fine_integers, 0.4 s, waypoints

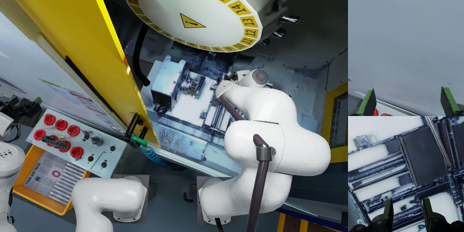R 520 -338 103, 21 0 -98, 79 -59 17, 44. L 347 582 404, 84 0 -54, 0 -100 0, 88. Camera 57 -6 1084, 32 1 -95, 3 -100 0
51992,-33841,10287,27025,13821,2837,4352,34717,58169,40388,-27561,-61,-15052,8760

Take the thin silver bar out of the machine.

65937,-37155,-1910,23960,20938,3636,4300,34717,58169,40389,-27561,-61,-15051,8760
